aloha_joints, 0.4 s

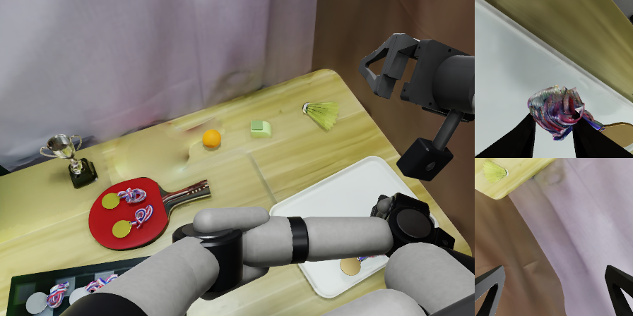R joints 47 68 126 -142 27 -40 -84, 277 -256 449, 79 3 -61, 30 85 43, 89. L joints -31 -33 -102 -74 -41 59 -80, 185 -300 59, 2 -1 -100, -65 76 -2, 32. Camera 19 72 825, 50 -22 -84, -40 -92 0
[-0.549, -0.570, -1.789, -1.285, -0.708, 1.036, -1.404, 0.36, 0.817, 1.186, 2.206, -2.475, 0.463, -0.696, -1.458, 0.99]

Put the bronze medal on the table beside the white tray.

[-0.620, -0.513, -1.739, -1.349, -0.702, 0.973, -1.428, 0.29, 0.817, 1.186, 2.206, -2.475, 0.463, -0.696, -1.458, 0.99]
